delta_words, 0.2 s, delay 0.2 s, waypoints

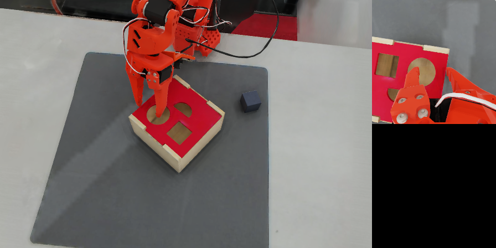R -62 450 244, -20 89 -42, -84 7 54, 34. Camera 533, 0 91 42, 100 0 0

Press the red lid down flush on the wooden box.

R left 1 down 4 away 4 tipaway 3 cw 1 tipright 2 open 1
